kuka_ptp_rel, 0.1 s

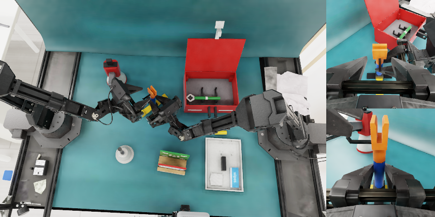R joints 5 36 17 -113 60 146, 112 70 90, 74 64 -19, 66 -75 0, 18. L joints -7 -12 53 -81 -41 55, 89 99 177, 56 -71 -42, -78 -62 0, 44. Camera -254 9 988, 34 2 -94, 5 -100 0

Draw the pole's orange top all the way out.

R: GRIP(2.7)
L: PTP_REL {A1 1.27, A2 1.79, A3 -0.88, A4 2.13, A5 0.64, A6 -1.64}
L: GRIP(43.7)
